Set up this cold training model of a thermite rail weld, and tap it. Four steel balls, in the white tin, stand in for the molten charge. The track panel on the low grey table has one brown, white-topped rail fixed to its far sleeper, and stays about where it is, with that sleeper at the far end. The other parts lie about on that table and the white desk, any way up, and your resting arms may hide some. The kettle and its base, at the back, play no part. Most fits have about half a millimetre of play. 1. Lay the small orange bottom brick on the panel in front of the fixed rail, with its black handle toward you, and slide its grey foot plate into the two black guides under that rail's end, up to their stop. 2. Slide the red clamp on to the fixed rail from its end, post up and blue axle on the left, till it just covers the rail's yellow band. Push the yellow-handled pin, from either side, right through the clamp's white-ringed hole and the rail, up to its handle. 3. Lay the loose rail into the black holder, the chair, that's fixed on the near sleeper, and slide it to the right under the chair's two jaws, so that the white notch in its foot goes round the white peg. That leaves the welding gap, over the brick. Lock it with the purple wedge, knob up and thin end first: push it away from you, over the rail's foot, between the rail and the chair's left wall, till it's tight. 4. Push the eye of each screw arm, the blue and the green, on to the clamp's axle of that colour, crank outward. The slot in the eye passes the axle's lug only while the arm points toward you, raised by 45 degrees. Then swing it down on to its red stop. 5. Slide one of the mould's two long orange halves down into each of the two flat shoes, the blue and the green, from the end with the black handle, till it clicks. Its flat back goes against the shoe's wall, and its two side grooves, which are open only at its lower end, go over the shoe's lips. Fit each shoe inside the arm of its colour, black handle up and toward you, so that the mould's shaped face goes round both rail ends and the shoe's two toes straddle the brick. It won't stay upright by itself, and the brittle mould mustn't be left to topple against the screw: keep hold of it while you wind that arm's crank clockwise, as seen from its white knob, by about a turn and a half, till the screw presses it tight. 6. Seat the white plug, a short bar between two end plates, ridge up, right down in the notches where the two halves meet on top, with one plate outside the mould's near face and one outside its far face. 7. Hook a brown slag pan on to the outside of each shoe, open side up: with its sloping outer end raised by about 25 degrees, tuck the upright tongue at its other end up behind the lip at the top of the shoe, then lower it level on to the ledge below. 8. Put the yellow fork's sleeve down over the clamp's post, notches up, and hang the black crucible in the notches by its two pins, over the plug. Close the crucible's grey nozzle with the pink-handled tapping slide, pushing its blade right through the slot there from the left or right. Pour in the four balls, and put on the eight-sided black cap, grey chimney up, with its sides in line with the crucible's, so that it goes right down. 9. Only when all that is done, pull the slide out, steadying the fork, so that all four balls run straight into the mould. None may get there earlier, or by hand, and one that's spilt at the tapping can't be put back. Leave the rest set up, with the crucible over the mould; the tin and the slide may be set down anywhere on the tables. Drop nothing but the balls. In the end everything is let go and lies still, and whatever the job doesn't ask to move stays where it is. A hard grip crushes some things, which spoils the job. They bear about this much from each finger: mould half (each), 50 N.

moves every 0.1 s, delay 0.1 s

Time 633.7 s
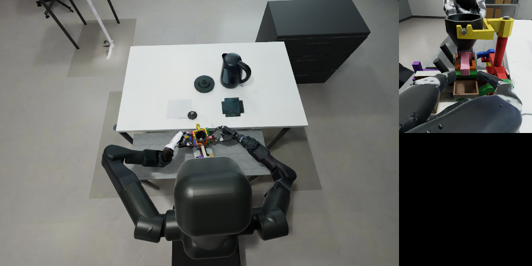C567 R515757356406525477476500597030e599734290 L481750347584554503493506600038e399695304

L465517488499506501519
L469516491498503502511
L468514492500502499500
L467511491503504496500
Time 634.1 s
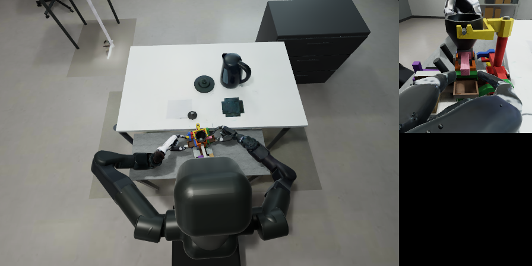C567 R515757356406525477476500597030e599734290 L471753342585553495502506600054e391694296

L462515491502503497500
L459518490500502498500e475511468
L460515489500502498500e476512466
L461514490500500498500
